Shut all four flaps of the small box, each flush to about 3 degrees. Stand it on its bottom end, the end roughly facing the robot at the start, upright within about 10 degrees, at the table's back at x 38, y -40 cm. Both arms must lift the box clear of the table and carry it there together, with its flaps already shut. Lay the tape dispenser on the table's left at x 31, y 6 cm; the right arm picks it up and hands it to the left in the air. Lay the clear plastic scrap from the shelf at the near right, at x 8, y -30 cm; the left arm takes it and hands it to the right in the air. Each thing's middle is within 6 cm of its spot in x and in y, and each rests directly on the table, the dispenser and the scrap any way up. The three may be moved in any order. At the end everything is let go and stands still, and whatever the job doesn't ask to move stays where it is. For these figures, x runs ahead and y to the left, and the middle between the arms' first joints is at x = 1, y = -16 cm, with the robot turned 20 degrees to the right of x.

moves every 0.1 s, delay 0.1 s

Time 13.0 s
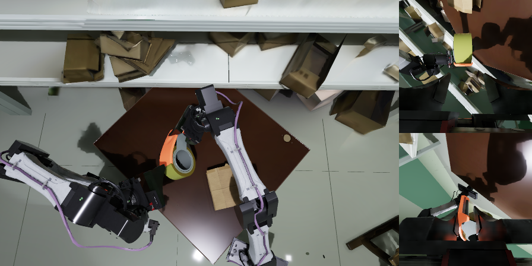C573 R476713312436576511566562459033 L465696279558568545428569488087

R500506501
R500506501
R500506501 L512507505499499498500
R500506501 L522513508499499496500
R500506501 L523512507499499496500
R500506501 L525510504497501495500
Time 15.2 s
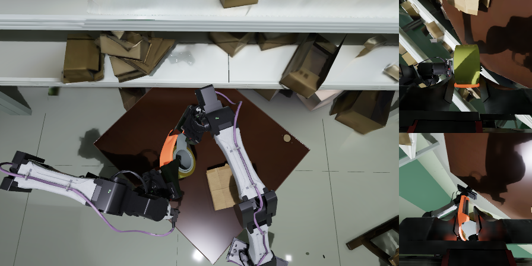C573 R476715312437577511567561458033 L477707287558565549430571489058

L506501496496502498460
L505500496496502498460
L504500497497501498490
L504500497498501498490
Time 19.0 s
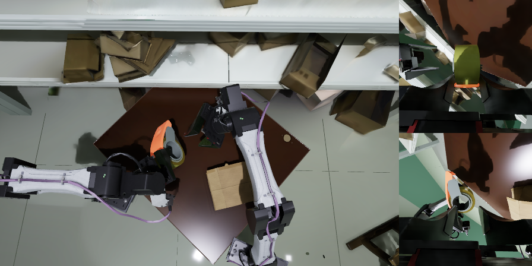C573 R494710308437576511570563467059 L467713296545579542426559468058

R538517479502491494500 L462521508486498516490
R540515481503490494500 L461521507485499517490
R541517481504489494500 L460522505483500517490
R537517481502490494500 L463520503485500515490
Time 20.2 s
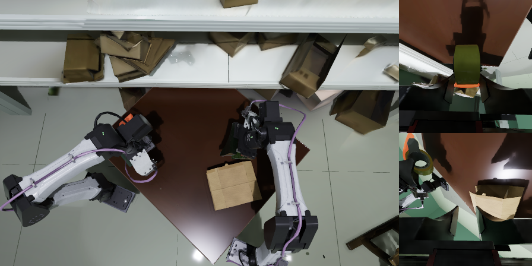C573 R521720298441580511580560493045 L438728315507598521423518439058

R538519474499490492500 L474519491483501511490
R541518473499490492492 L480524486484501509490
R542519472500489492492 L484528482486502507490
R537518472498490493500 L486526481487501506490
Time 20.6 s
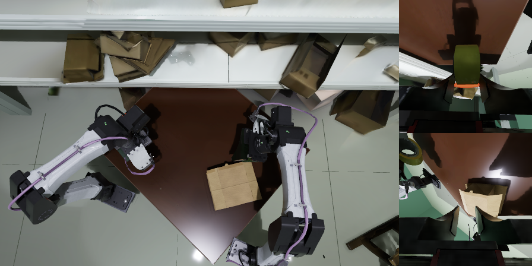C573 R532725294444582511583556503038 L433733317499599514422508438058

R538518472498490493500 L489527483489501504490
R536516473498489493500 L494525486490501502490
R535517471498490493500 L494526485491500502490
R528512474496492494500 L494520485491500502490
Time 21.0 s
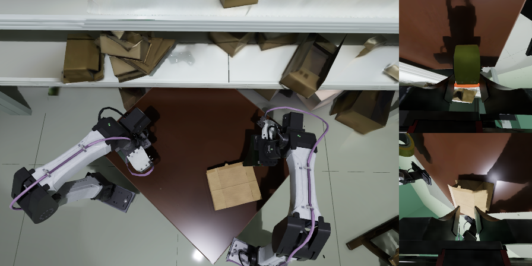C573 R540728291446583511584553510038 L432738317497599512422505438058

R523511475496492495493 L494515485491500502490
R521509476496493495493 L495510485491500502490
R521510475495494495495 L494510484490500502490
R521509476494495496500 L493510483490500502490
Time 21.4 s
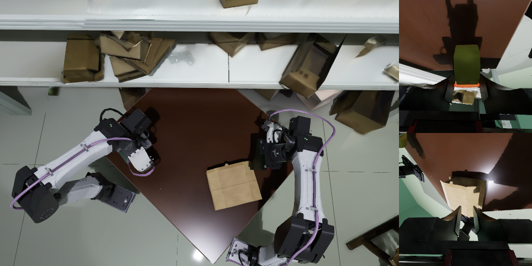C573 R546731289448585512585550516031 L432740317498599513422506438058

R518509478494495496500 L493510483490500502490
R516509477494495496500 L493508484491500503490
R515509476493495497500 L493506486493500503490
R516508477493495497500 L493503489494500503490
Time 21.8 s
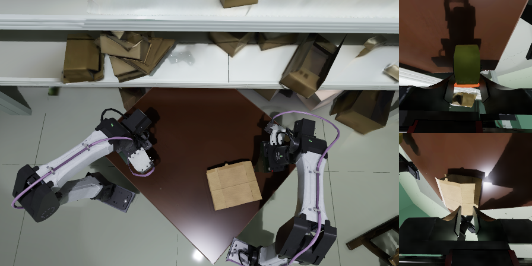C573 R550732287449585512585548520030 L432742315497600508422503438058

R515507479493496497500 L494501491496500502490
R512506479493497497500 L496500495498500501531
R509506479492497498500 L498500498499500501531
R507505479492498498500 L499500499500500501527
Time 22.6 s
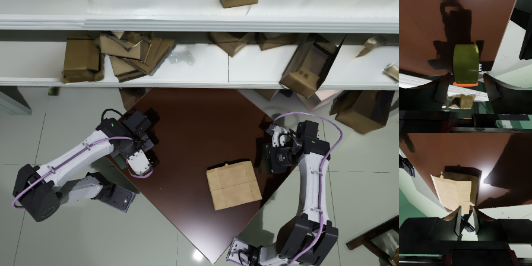C573 R553733286451586511586546522030 L430742313495600504421499438087

R502502484493499500500
R500500490495499500500
R499499494
R499500498
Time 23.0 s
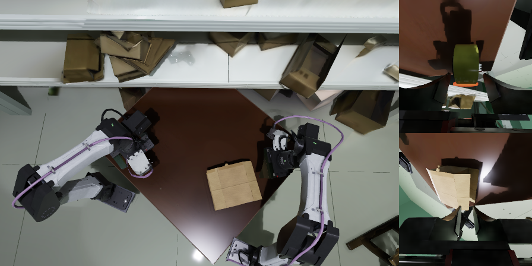C573 R553734282451587506586547520030 L430742313495600504421499438087

hold
hold
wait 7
L500485500
L501470499
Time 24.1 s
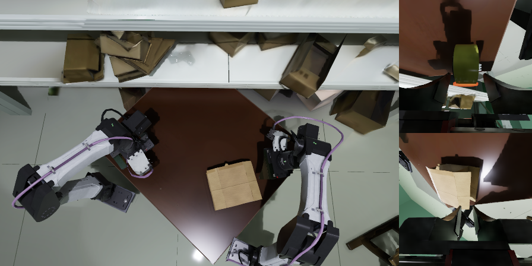C573 R553734282451587505586547520030 L430742313495600504422498438087

L502455500
L502461500
R501500502501500500493 L504463494500501499500
R501500502501500500493 L507463488499502499500
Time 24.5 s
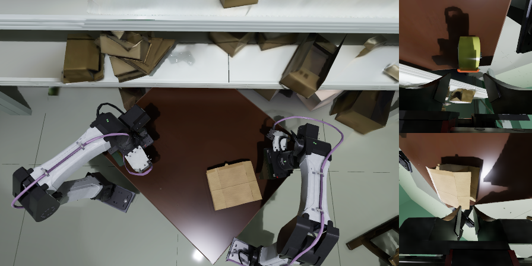C573 R553734282451587505586547520028 L431732313496600504422499438087

L512458488500502497500
L521471484500503495485
L527488478499504494485
L535500473498506492490
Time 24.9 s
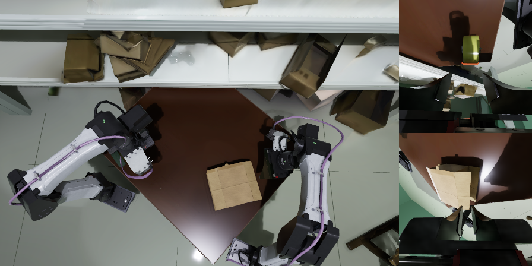C573 R553734282451587505586547520024 L438722310498600507418502443072

L528500481499503492500
R500500501500500500493 L532502483499502490487
R500500501500500500493 L538504483500502489488
L547506480500504487493
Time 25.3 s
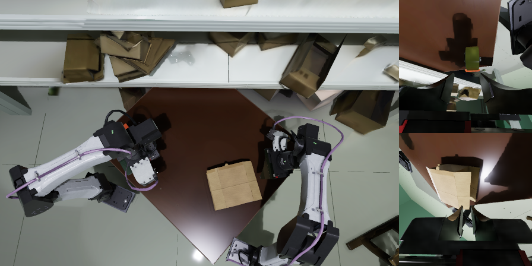C573 R553734282451587505586547520017 L445723302502600505415505448060

L540505486500503488500
L541506487500502488488
L545507485500503487488
L552508480500505486492
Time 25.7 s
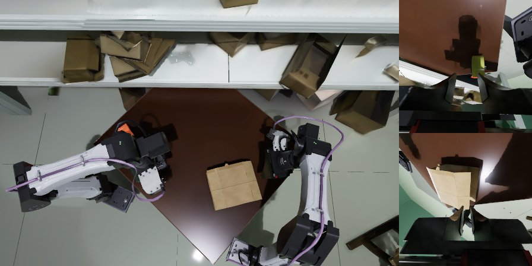C573 R553734282451587505586547520017 L454724297509599506412511454049

L544506485499503488500
R500501500500500500493 L545506486499503487488
R500500500500500500493 L548505484499504486488
L553506480499506485492
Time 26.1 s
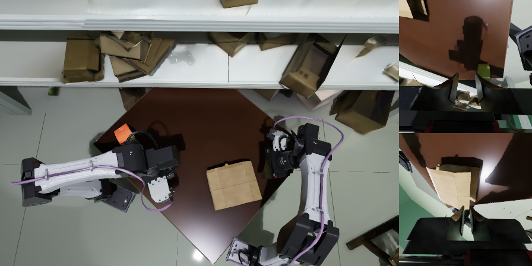C573 R553734282451587505586547520012 L463727292515599505411515458040

L546504484499504487500
L546504484499504487488
L549504482499505486488
L555504477499507485493
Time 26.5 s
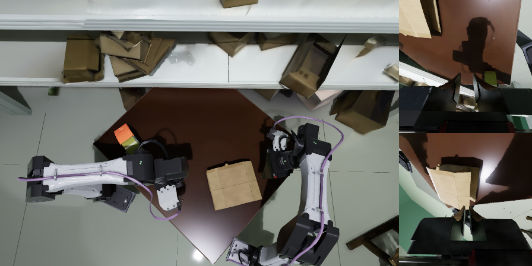C573 R553734282451587505586547520010 L472729286521598504409521464028

L548501483499505486500
L550500483499504485488
L553498482499505484488
L558498478499506483492
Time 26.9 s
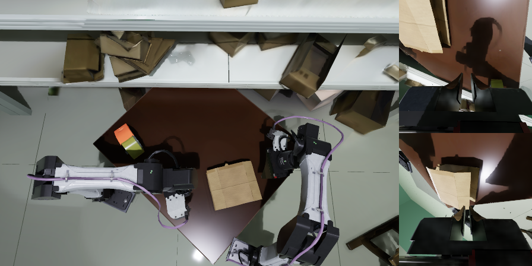C573 R553734282451587505586547520010 L482733279527596502408527470013

L552495483499505484500
R500500500500500500490 L551491485499504483488
R500500500500500500490 L549488487499504483488
L547489487499504484500
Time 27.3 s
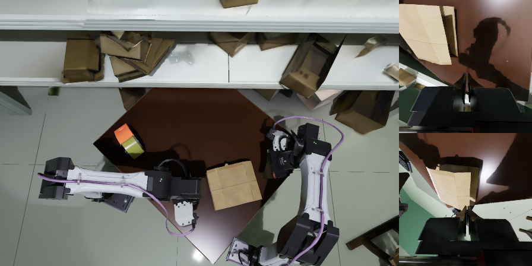C573 R553734282451587505586547520001 L490735275532595501408531474002

L543489488499503486500
L540489490500503487500
L537488491500503487500
L535488492500502487500
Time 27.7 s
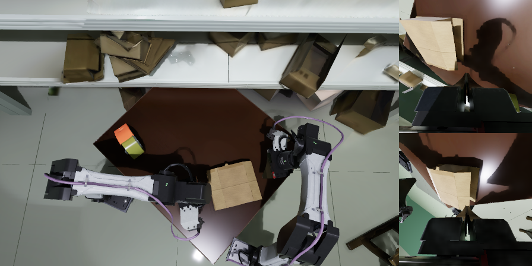C573 R553734282451587505586547520000 L496736272536593499409535477000

L533488493499502488500
L533488493499502488500
L533488493499502488500
L531487493500502489500
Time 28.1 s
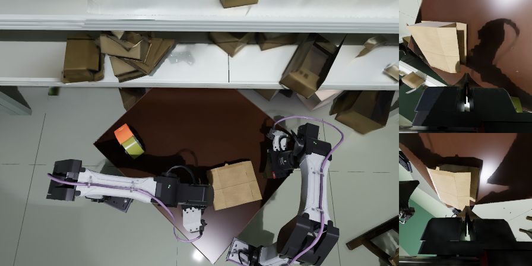C573 R553734282451587505586547520000 L498737271538593499410537478000

L528487494500502489500
L526487496500502489500
L524487497500501490500
L524487497500501490500
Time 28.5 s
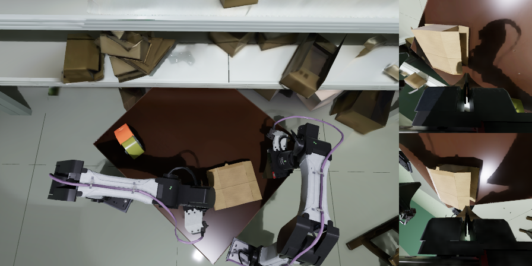C573 R553734282451587505586547520000 L500737270539592498410538479000

L523488497500501491500
L521489497499501491500
L516492498499501493500
L509495499500501496500
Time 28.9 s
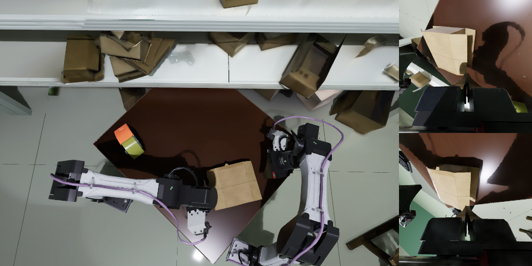C573 R553734282451587505586547520000 L505734269545589498412544479000

L505497500
L502499500
L501500500
hold
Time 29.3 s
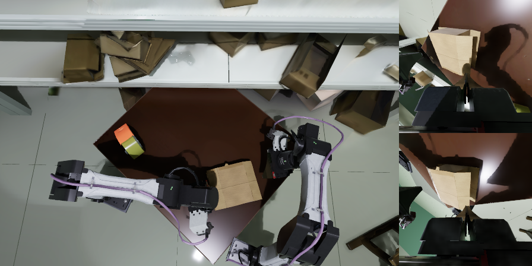C573 R553734282451587505586547520000 L506734269547588497413546479000

hold
hold
hold
R495514497 L503514500
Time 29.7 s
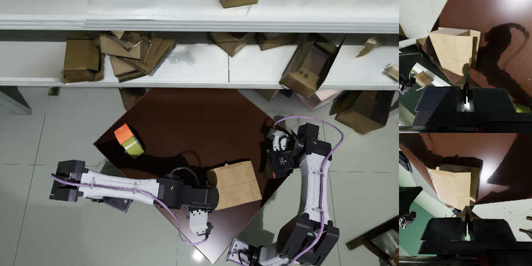C573 R553734282451587505586547520000 L506734269547588497413546480000

R490528493500501500500 L508528499
R489529491 L508530499
R486528493 L507535500
R486525499504501499500 L508533502
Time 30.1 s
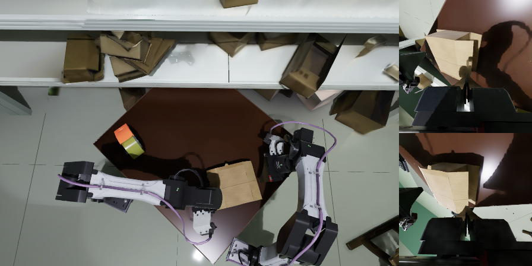C573 R551742280451587503586548519000 L509740268546589497413545480000

R480522498503501499500 L515529503
R475516496503501500500 L518525506
R475506498504501500500 L519516506
R476500497504502500500 L523505508
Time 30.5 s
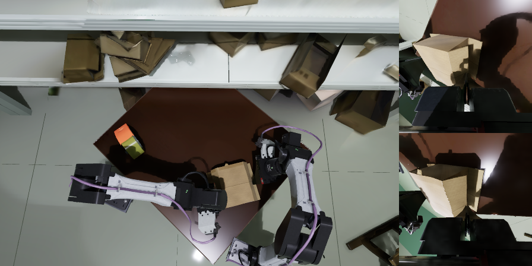C573 R546749278451587501586548519000 L513749268545589498412543481000

R483497499504503500500 L518497508499500497500
R489496499503503500500 L510497506
R505499500502502502500 L491501501
R520502501 L477504496
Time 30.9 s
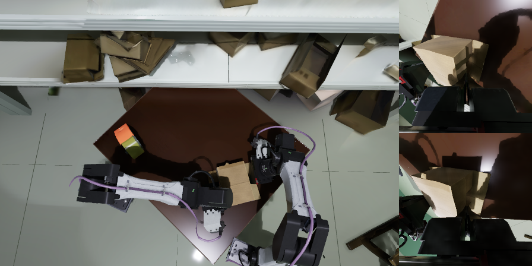C573 R543750279453588505587545520000 L517750270545589498412544481000

R526503502 L470505495
R533507504 L464503493
R531509503 L469499491498499495500
R526509500499497501500 L471501492498499496500
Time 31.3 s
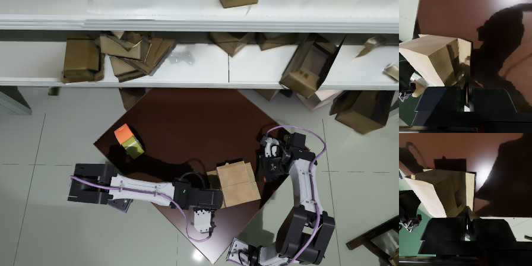C573 R553752282452587508587546518000 L506754268544590497411543483000

R516513497498497501500 L481507496498497497500
R508515494498497501500 L490511499498497497500
R503516494498497501500 L494513500499497497500
R503516495 L494513500499497498500
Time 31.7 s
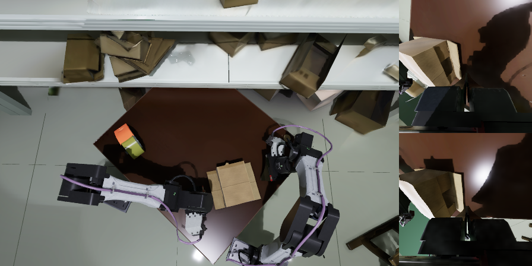C573 R557756283451587507586547518000 L502756267545589496412544484000

R503513496 L495511500499497499500
R502513495 L495512502499497500500
R500513493 L494514502499497501500
R499515491 L492517503499497502500
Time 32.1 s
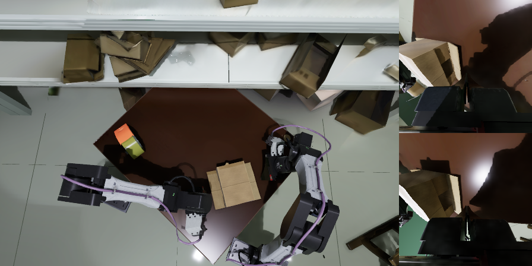C573 R558758284452587507586546519000 L503758266548588496413547484000

R498516491 L492518503499497502500
R498516491 L492518503499497502500
R498513492 L492515503499497502500
R498510492 L492511503499497502500
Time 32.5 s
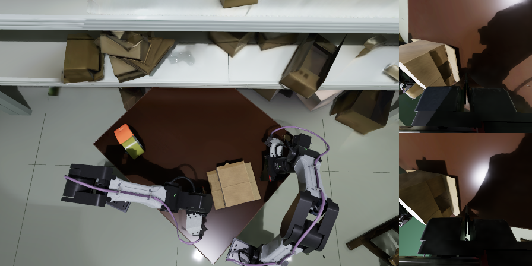C573 R557761283451587507586547519000 L504760266548588496413547484000

R499508492 L492509503499497502500
R498508492 L491509502499497502500
R498508492 L491509502499497502500
R499508492 L490509503499497502500
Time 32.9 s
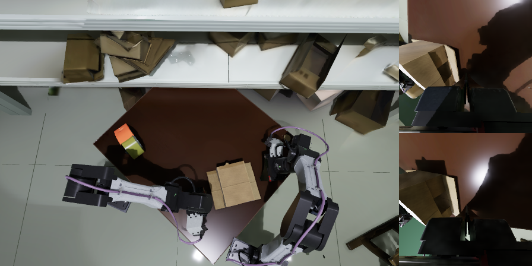C573 R557761283451587507586547519000 L504761266548588496413547483000

R499508492 L491508503500497502500
R500508492 L494505501
R500508492 L493505501
R500508492 L493505502
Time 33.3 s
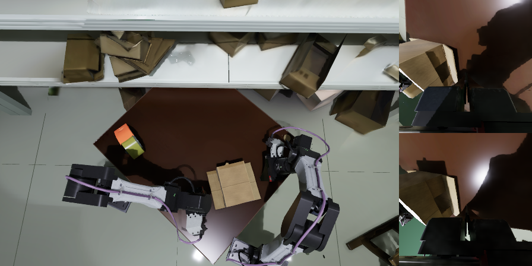C573 R558761283450586508586548518000 L503762266549587496414547482000

R500508492 L493505502500499503500
R500508492 L493505501500500503500
R500508492 L493505501500500503500
R500508492 L493505501500500503500
R500508492 L493505501500500503500
R500508492 L493505501500500503500
R499508492 L493505500500500503500
R492504493498498499500 L501503504500500503500
R485500494498497499500 L510502508500499503500
R480494493498497499500 L517498510500499503500
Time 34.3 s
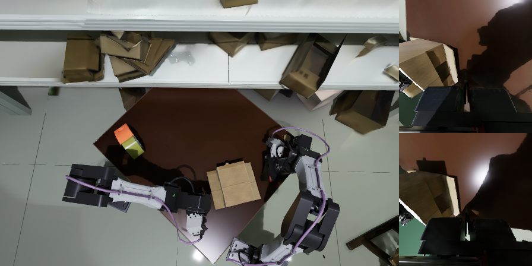C573 R557761283450586508586548519000 L504762266549587497414548481000

R476488492498498499500 L523494512500499503500
R478483492 L520487510500500503500
R500500500500500500500 L500500500500500500500
R500500500 L500500500500500500500
